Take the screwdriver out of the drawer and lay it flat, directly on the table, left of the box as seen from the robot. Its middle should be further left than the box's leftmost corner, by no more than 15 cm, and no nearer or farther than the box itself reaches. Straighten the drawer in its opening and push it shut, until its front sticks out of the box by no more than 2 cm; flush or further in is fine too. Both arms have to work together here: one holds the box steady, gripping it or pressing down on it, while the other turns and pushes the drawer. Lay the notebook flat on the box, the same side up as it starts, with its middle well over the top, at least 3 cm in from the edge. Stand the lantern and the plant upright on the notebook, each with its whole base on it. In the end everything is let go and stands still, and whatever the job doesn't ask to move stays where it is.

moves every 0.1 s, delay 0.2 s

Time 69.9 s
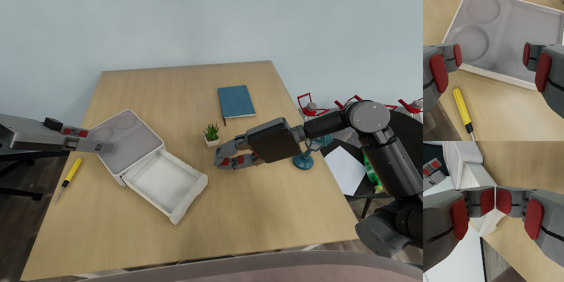C552 R501648342418557502557582499006e605609287 L407635359534581548582499443106e356585259 E493551

R489520500 L517514506499505501500
R492516500 L507516502
R496508500 L502510500
R499502499 L500504499
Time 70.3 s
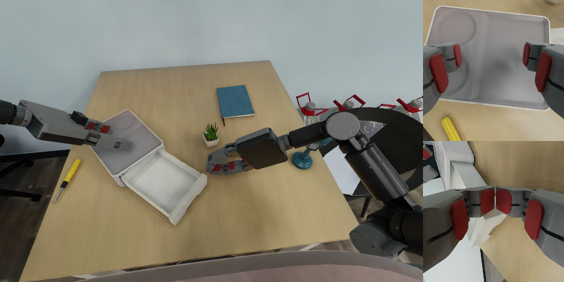C552 R496657342418557502557582499006e602611285 L416639362537581544577500436106e361583267 E493551

hold
hold
hold
L500502500
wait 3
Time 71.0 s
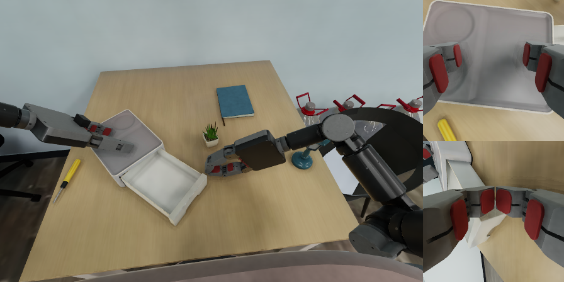C552 R495658342418557502557582499006e601611285 L416641362537582544577499436106e361584266 E493551

L500505500
L500506500
L500505499
L499503499
hold
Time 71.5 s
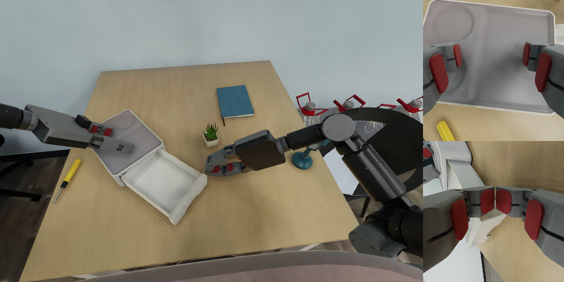C552 R495658342418557502557582499006e601611285 L417642363537581545577500436106e362585266 E493551

hold
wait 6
R498501493
R496501486
R495501482
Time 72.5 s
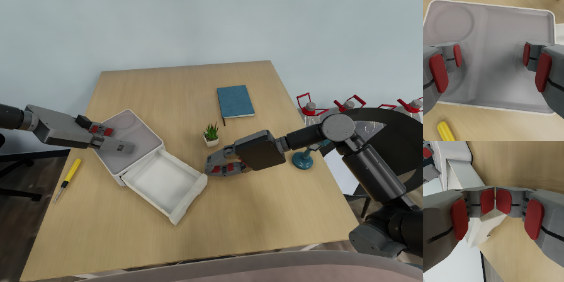C552 R495658341418557502557582499006e601611284 L417642363538581545576500435106e362585266 E493551

R495500482
R495500482 L500502500
R496501482
R496501483 L500501499
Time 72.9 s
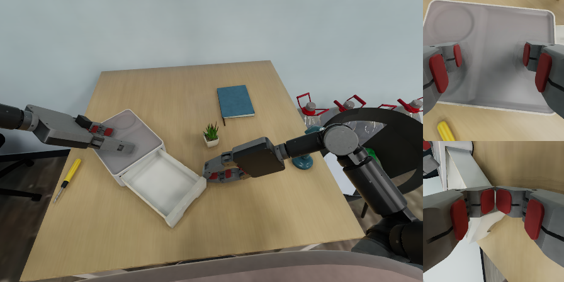C552 R493658334418557502557582499006e601615279 L417642363538581545576500435106e362585266 E493551

R496501485500501500500
R506500489
R516500492
R521501484
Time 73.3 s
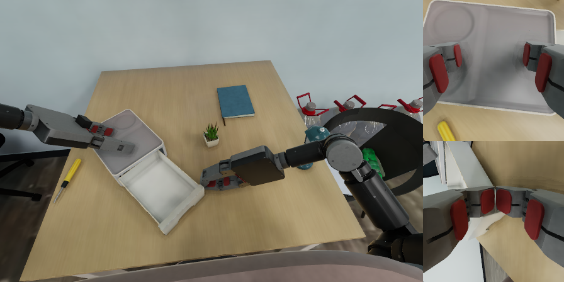C552 R493658327418557502557582499006e602618272 L417642363538581545576500435106e362585266 E493552

R523501473
R502502467
R480503465
R469500465
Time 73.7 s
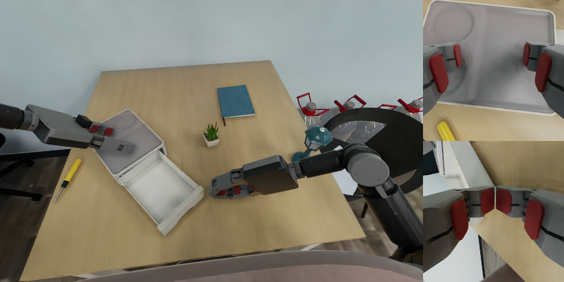C552 R500659318418558503558582499006e605621263 L417642363538581545576500435106e362585266 E493552

R466500468
R471499478
R478499488
R484499499500501501500
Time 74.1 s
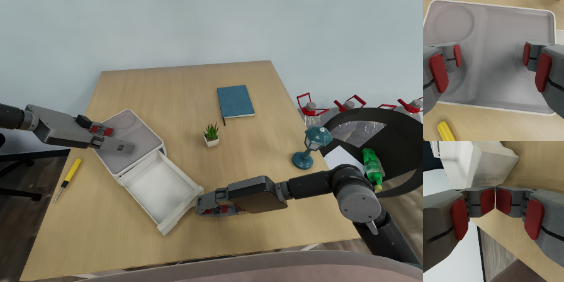C552 R486659304418557502557582499006e598624254 L417642363538581545576500435106e362585266 E493552

R489500506500502500500
R491500508 L499502500
R490500509500502500500 L499502500
R485500516500503501500
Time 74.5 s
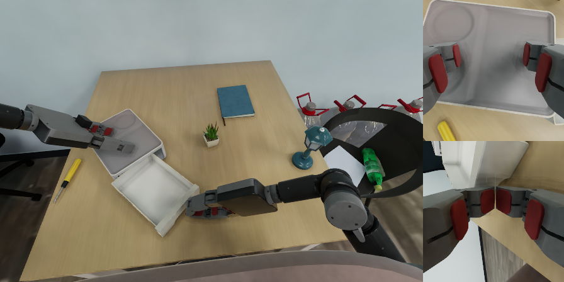C552 R481659306418557504557582498006e592624254 L417642363537581545576501435106e362585266 E493552

R480500520500503501500
R477499523500504500500 L500508496
R474499525500505500500 L500510495
R474499526500505500500 L500503499
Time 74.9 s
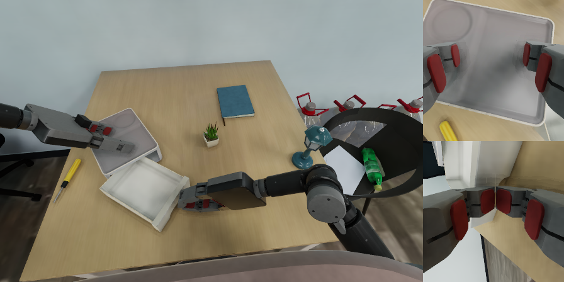C552 R473659314418557508557582495006e586622257 L416641364537581546576501435106e362585266 E493552

R474500525500505500500 L500502499
R474500526500504500500e489492520 L502513493497499500500
R474499526500504500500e492491524 L500504498
R475500527501505500500 L503518492496499500500
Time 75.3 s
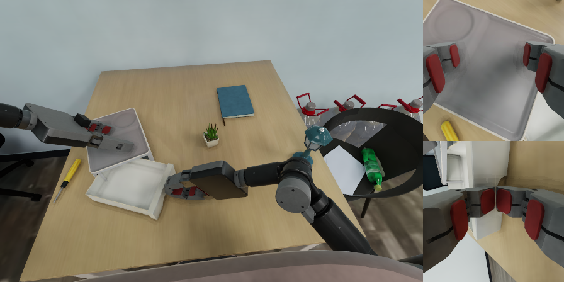C552 R461658325419556514556583490006e577619263 L416640364537580546575503434106e362585266 E493552

R474499526500505500500 L501507497
R474499525500504500500e488485524 L503515493496498499500
R474499525500504500500e492484526 L501504498
R482501521501503499500 L504519491496500500500
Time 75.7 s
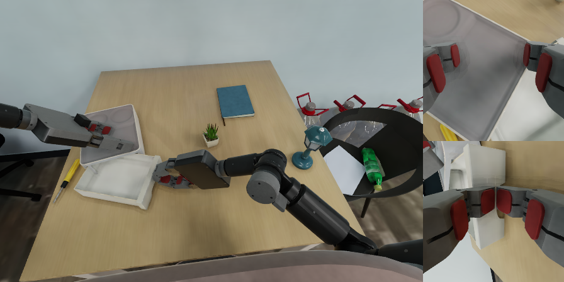C552 R449657337420556520554583486006e571614271 L416639364537580547576502435106e362586266 E493551

R486500514501502500500 L501508496
R492499507 L500503499
R498500502e504498507 L500502499
Re505499507 L501501499
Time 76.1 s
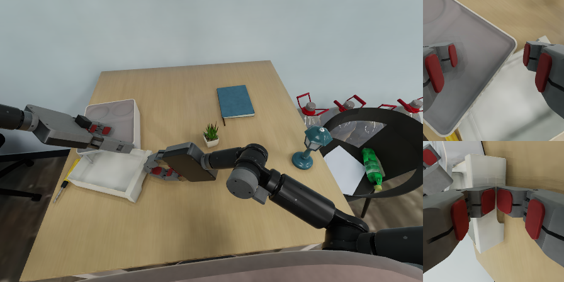C552 R444658342421557523555582485006e568609276 L416642364537581546576502435106e362586266 E493551

hold
hold
L500501498
L500501498
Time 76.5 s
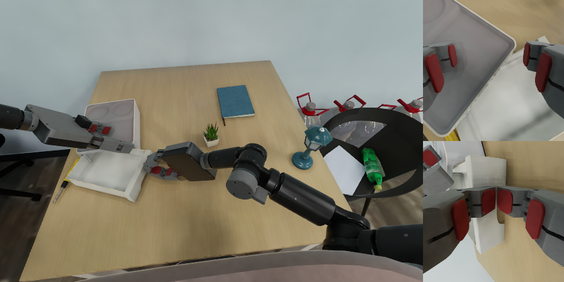C552 R443658343421556523554583485006e569609278 L416642364537581545576502435106e362586266 E493551

hold
L500502499
L500502499
R511498497 L500492499
R522495494 L500482499
R535494490499499500500 L507477492499496501460
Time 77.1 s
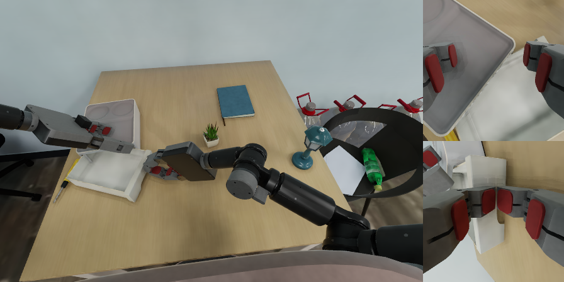C552 R445657343420556523554583485006e572610278 L416642362537582544577500436106e363585266 E493551

R546494486499498499500e541516498 L514474486498492501460
R552493484500496499500e547514498 L524486475495486502494
R554493482500495500500 L532498466493480504500
R555492482500495500500 L535502465494482504506
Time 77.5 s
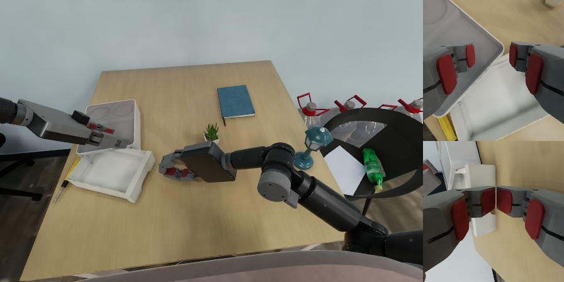C552 R460654338420557521555582486006e584615276 L420634357531584545584498445059e365583270 E493552

R556493481500495499500 L534502467494484503500
R553494483500495499500 L526501476496488503500
R549494484500495500500 L520500483497492502500
R538495487500497500500 L509501491498496501500e526508504
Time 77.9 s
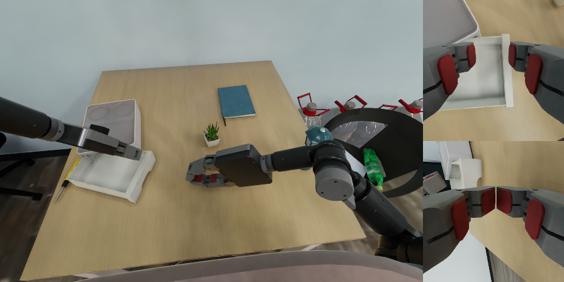C552 R484650330419557514556582490006e603618274 L433635343514590542596498471059e379584278 E493552

R529498491500498499500 L503500498500500500505e517511499
R514499495 L502501499
R504501500
hold
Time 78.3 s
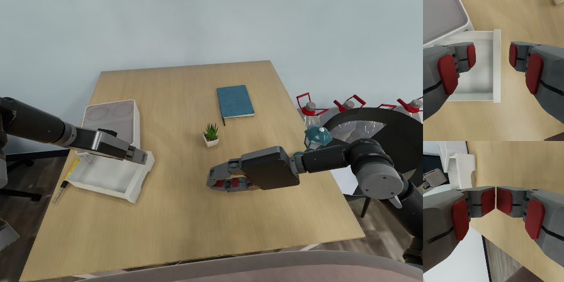C552 R498649325419557510557582492006e617616273 L437635340511591541597499476061e389586280 E493552

L500500500500500500505
L500500500500500500505
hold
hold
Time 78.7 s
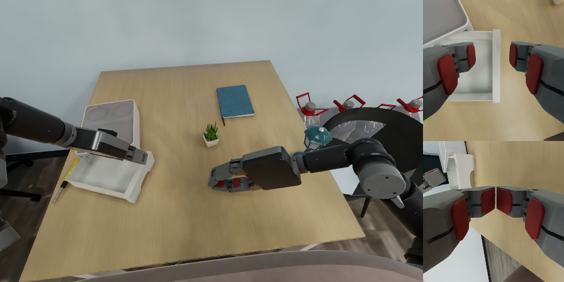C552 R499649325419557510557582492006e618616273 L437635340511591541597499476061e389586280 E493552

hold
L500500500500500500505
hold
hold
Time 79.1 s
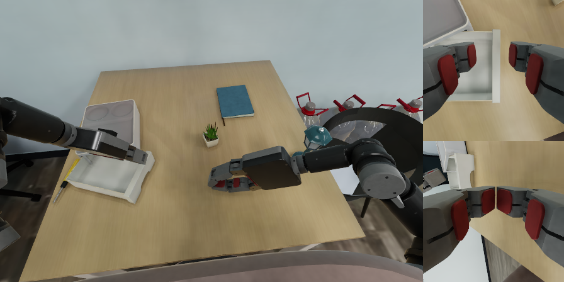C552 R499649325419557510557582492006e618616273 L437635340511591541597499476062e389586280 E493552

hold
L500500500500500500505
L500500500500500500505
hold
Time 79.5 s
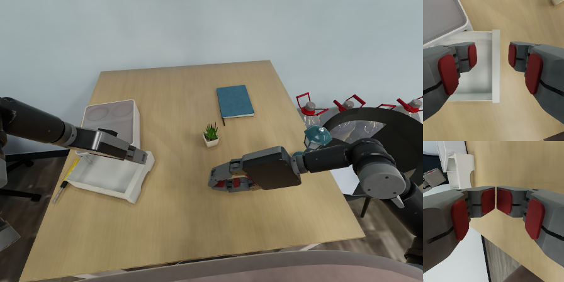C552 R499649325419557510557582492006e618616273 L437635340511591541597499476063e389586280 E493552

hold
hold
L499501500500500500505
hold
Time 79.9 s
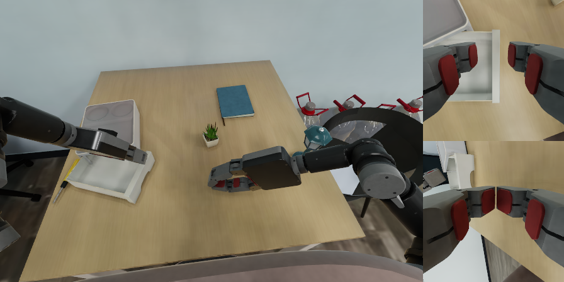C552 R499649325419557510557582492006e618616273 L437635340511591541597499476059e389586280 E493552

hold
hold
hold
L500500500500499500506
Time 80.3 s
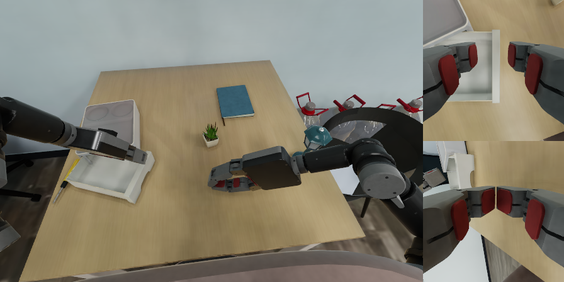C552 R499649325419557510557582492006e618616273 L437635340511591541597499476058e389586280 E493552

hold
hold
hold
hold
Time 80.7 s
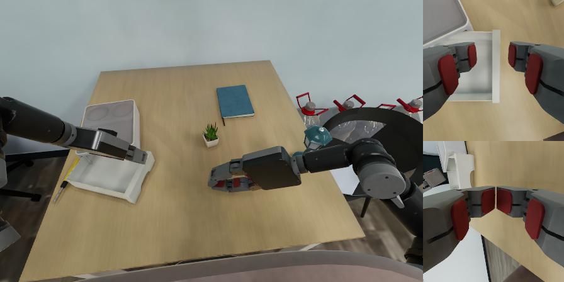C552 R499649325419557510557582492006e618616273 L437635340511591541597499476057e389586280 E493552

hold
hold
hold
hold
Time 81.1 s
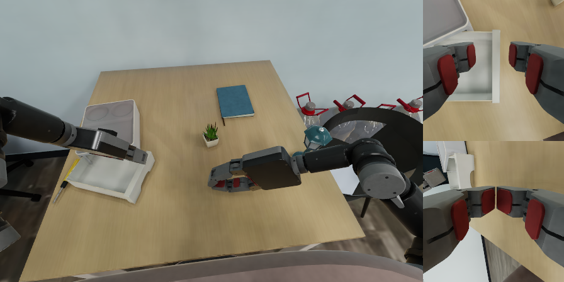C552 R499649325419557510557582492006e618616273 L437635340511591541597499477060e389586280 E493552

L500501499500500500505
hold
hold
hold
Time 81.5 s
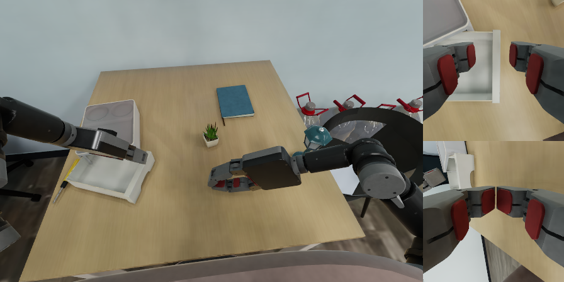C552 R499649325419557510557582492006e618616273 L437635340511591541597499477061e389586280 E493552

hold
hold
hold
hold
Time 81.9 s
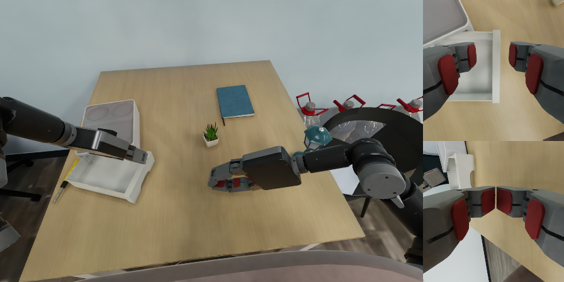C552 R499649325419557510557582492006e618616273 L437635340511591541597499477062e389586280 E493552

hold
hold
hold
hold
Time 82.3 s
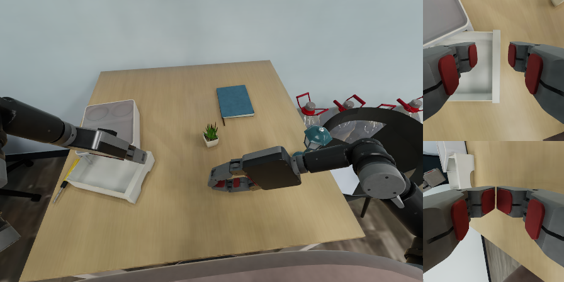C552 R499649325419557510557582492006e618616273 L437635340511591541597499477059e389586280 E493552

hold
hold
hold
L500500500500500500505
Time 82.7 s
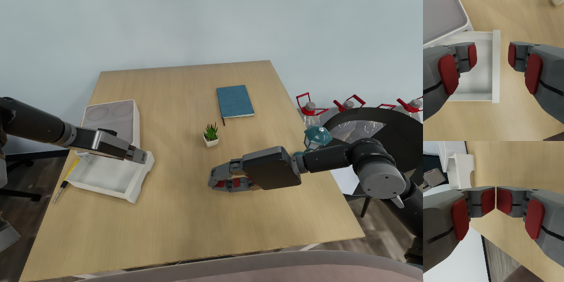C552 R499649325419557510557582492006e618616273 L437635340511591541597499477057e389586280 E493552

hold
hold
hold
hold
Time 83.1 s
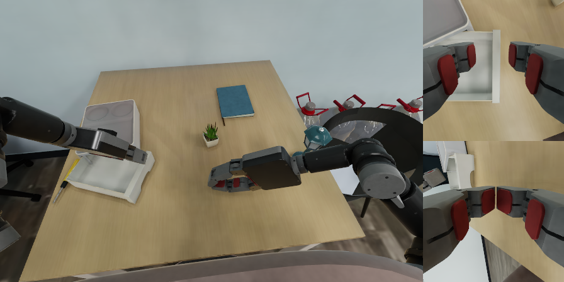C552 R499649325419557510557582492006e618616273 L437635340511591541597499477060e389586280 E493552

L500500500500500500505
hold
hold
hold
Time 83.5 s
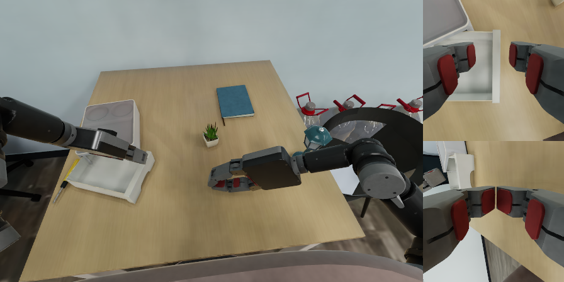C552 R499649325419557510557582492006e618616273 L437635340511591541597499477061e389586280 E493552

hold
L500500500500500500505
hold
hold
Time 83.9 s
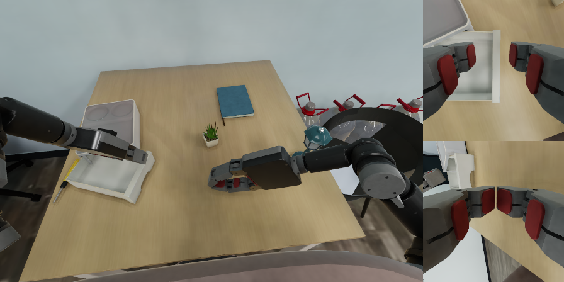C552 R499649325419557510557582492006e618616273 L437635340511591541597499477062e389586280 E493552

hold
L500501500500500500505
hold
hold
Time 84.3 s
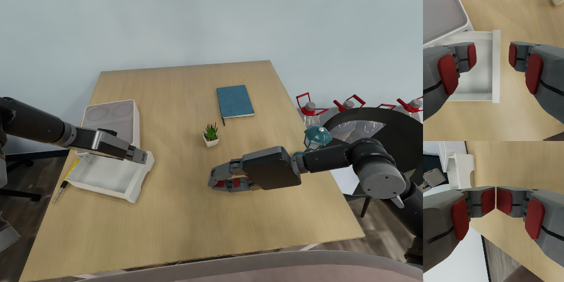C552 R499649325419557510557582492006e618616273 L437635340511591541597499477062e389586280 E493552

hold
hold
L499500500500500500505
hold
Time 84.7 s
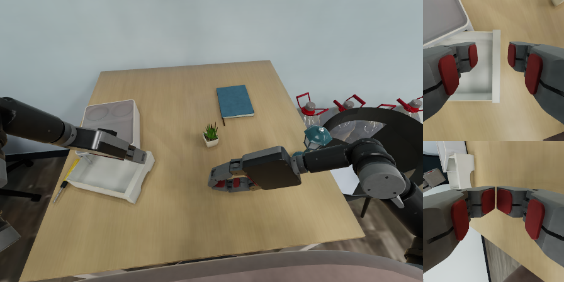C552 R499649325419557510557582492006e618616273 L437635340511591541597499477062e389586280 E493552

hold
hold
L500500500500500500505
L500500500500500500506
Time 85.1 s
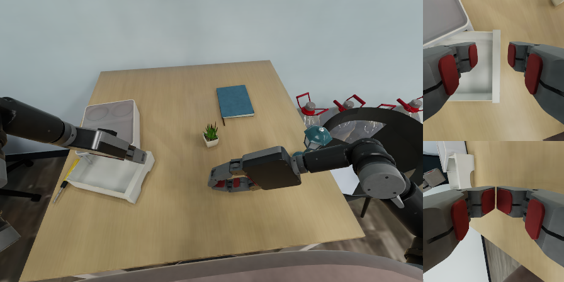C552 R499649325419557510557582492006e618616273 L437635340511591541597499477057e389586280 E493552

hold
hold
hold
L500501500500500500505
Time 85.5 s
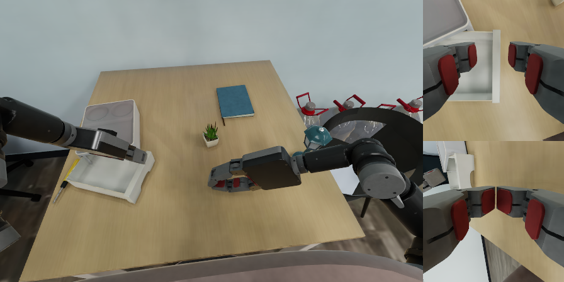C552 R499649325419557510557582492006e618616273 L437635340511591541597499477058e389586280 E493552

hold
hold
hold
hold
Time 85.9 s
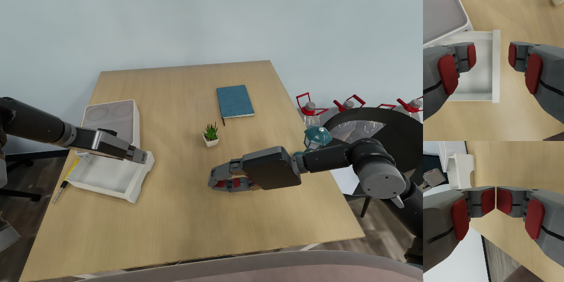C552 R499649325419557510557582492006e618616273 L437635340511591541597499477059e389586280 E493552

L500500500500500500505
hold
hold
L502512499500499500492
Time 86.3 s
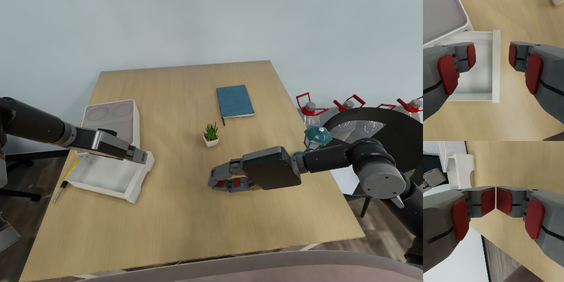C552 R499649325419557510557582492006e618616273 L437635340511591541597499477060e389586280 E493552

L505523498500499500495
L505528496500498501500
L504531496500498501505e513528485
L504528497e514528483
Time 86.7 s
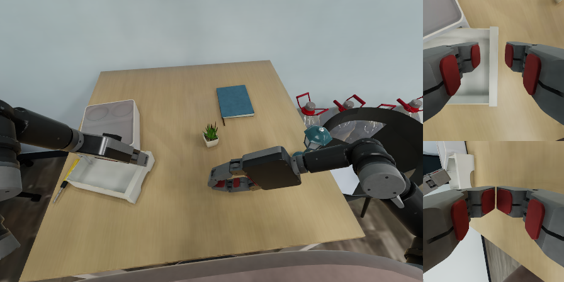C552 R499649325419557510557582492006e618616273 L439641339511590542598499478050e389590278 E493552

L504525496
L501521498
L499519499
L499511499499500500464e509513490
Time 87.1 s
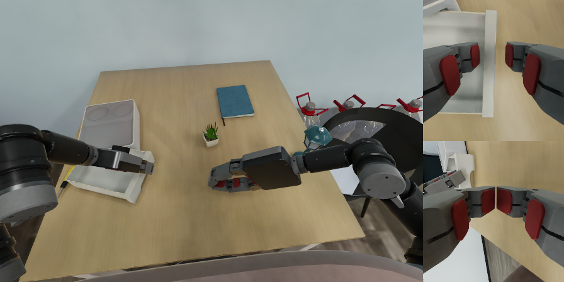C552 R499649325419557510557582492006e618616273 L440652339510590542598499480048e393599272 E493552

L499504499499500500464e511509494
L502501499500499499494
L500500500500500500509
hold
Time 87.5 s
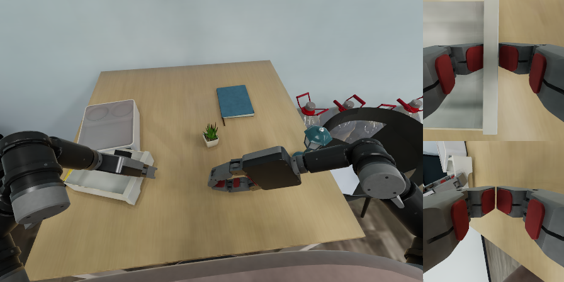C552 R499649325419557510557582492006e618616273 L440656338509591541598499479007e394603270 E493552

hold
L500500500500500500505
hold
L500500500500500500506
